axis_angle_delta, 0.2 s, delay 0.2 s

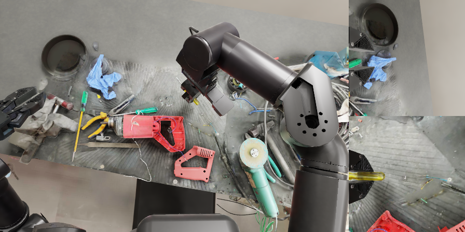R 452 -23 58, 0 1 -100, -71 70 1, 14. L 374 439 221, 75 -33 -58, -38 -92 3, 27. Camera 215 24 866, 19 2 -98, 9 -100 0

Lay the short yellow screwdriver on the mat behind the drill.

right position: 1.5 1.0 -0.9; rotation: -0.03 0.01 -1.00 17.3; gripper: 0.0
left position: 0.0 0.0 0.0; rotation: -0.97 0.16 -0.20 0.1; gripper: 2.7
